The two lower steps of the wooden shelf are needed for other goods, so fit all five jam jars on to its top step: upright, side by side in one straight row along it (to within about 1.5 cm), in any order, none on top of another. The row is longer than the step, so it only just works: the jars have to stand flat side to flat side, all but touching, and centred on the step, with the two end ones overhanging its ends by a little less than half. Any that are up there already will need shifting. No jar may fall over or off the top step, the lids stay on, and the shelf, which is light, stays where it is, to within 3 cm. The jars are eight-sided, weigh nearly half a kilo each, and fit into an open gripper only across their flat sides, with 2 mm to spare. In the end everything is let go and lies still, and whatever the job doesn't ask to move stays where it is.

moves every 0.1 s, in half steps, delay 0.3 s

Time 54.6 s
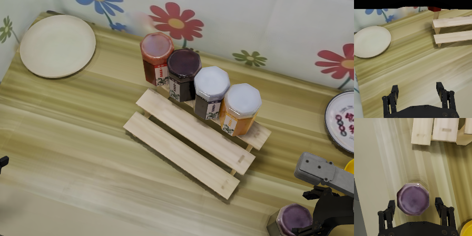C566 R561690282458590510544511589072e619578222 L413675313552557564578500437073e406646196

Re467446543
Re467446543
R500508500
R501516498500504500500
R502518501e509532489
R502518499e512538486
R498516501
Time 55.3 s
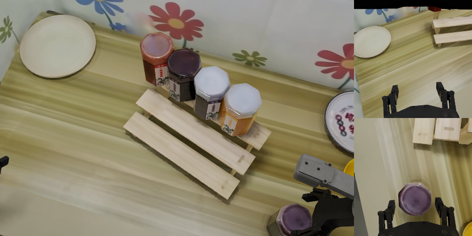C566 R561691282458590509544512589072e619579222 L413675313552557564578500437073e406646196

R498516501
R501514502
R499512502e507532488
R498510499e511538480
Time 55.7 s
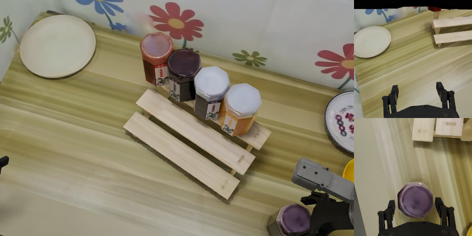C566 R561695281458590509545512588072e620584221 L413675313552557564578500437073e406646196

R494510494
R494512494504502501500
R496514495510500497500
R496516495511500495500e506528473
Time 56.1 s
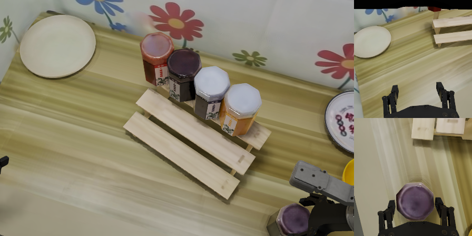C566 R561697281458590510545511588072e622589219 L413675313552557564578500437073e406646196

R497516497511500495500e507532475
R496514499508500498500
R498512499
R499512502504500499500
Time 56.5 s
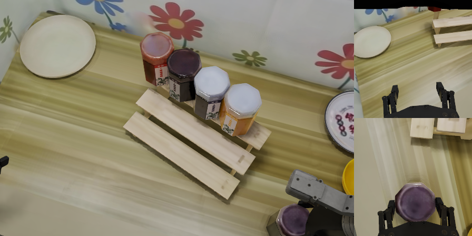C566 R561700280461591516545504589073e622592216 L413675313552557564578500437073e406646196

R499512502
R499510502e501514496
R499506502e500514494
R501502502500502500485
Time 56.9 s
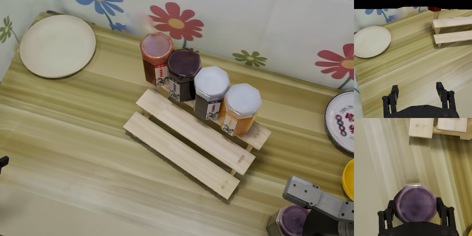C566 R560703280462591519546500589073e623594215 L413675313552557564578500437073e406646196

R502500501500500500485
R502500499500500500487
R502500501500500500487
R502500501500502500487
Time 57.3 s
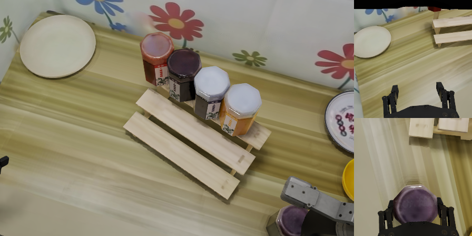C566 R560704280462591519545500589072e623596214 L413675313552557564578500437073e406646196

hold
R500494500
R500490500
R497478505
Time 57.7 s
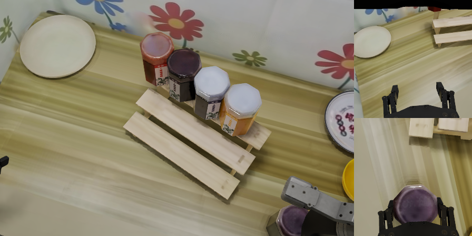C566 R560704280462591519546500589072e623596214 L413675313552557564578500437073e406646196

R493468512
R489446524
R488432531502502501490
R482414545504504501490
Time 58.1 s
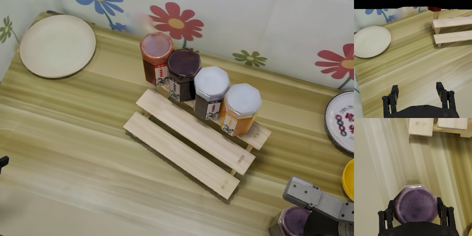C566 R561702280463591519546501589072e623595213 L413675313552557564578500437073e406646196

R482404556504506501490
R476404570505506503490
R476410578504506501490
R480430577504504499490
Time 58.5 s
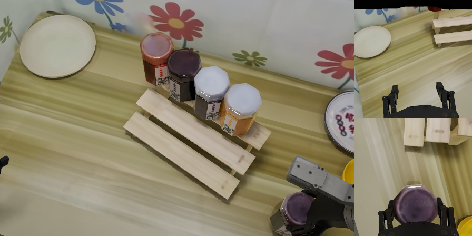C566 R559689285464591519549501587072e623592213 L413675313552557564578500437073e406646196

R479446575504504501490
R481458567502504501490
R479466569504504499490
R481474567
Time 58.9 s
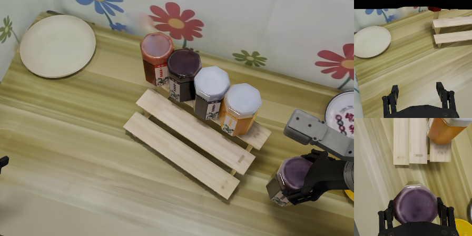C566 R555674299464591522553501585072e621588221 L413675313552557564578500437073e406646196

R481480560502502501490
R486486542
R488492535502502499490
R487496531
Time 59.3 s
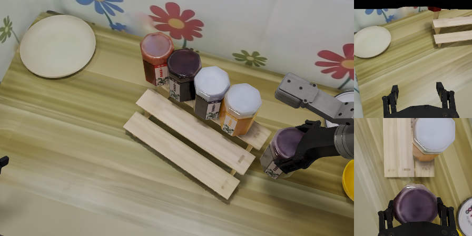C566 R552669311465591523556500583072e617586231 L413675313552557564578500437073e406646196

R486494529
R489494524
R489494520501500502490
R491494517
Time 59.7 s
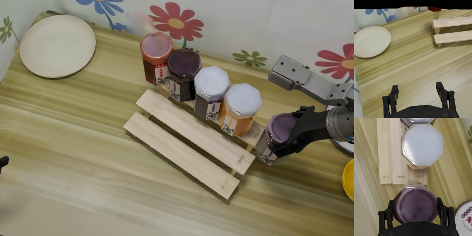C566 R550669318466591524557500582072e614586237 L413675313552557564578500437073e406646196

R490496516
R488498516
R488500516
R491496513
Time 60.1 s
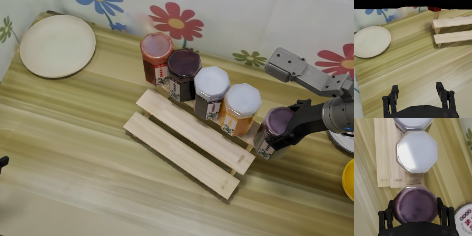C566 R549669321466591523557500582072e612586240 L413675313552557564578500437073e406646196

R494494508
R495494504
R495494504
R497496503
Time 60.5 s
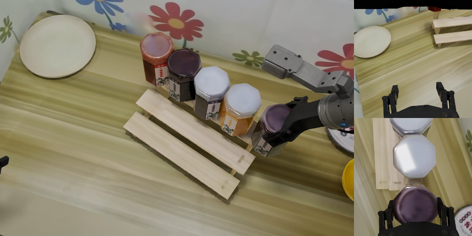C566 R548670323466591523557500582072e611586242 L413675313552557564578500437073e406646196

R496496501
hold
hold
hold
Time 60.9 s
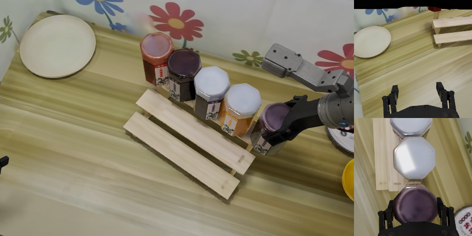C566 R548669323465591524557500582072e611586242 L413675313552557564578500437073e406646196

hold
R497504503500504500490
R493508504
R489510504500504500490
R492510502
R494508502
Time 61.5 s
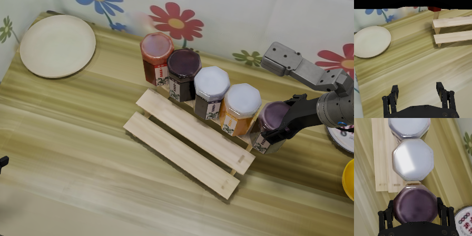C566 R547669324466591525558500581072e611587242 L413675313552557564578500437073e406646196

R498508499
R500508500
R500508500499500502514
R500506500
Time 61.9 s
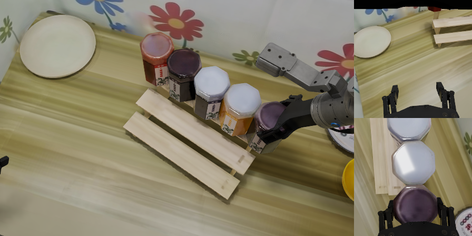C566 R546671324466591526559499580072e610588243 L413675313552557564578500437073e406646196

R500506500
R503506497
R503506497
R503504497
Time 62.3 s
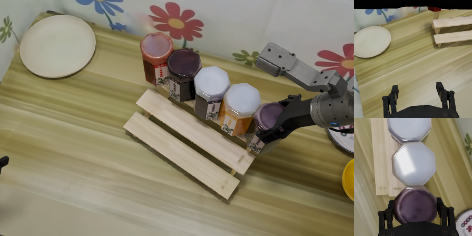C566 R546671325465590526559500581072e610588243 L413675313552557564578500437073e406646196

R504504499
R502504499
hold
hold
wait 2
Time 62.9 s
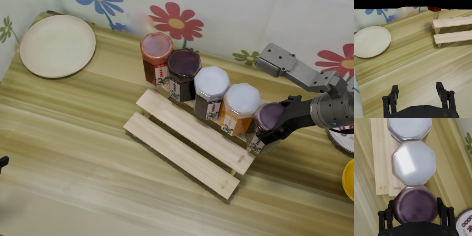C566 R546672324465590525559501580072e610588243 L413675313552557564578500437073e406646196

R501494502
R501488504
R501478504
R499470504
R499460502
R499454502
R505454496
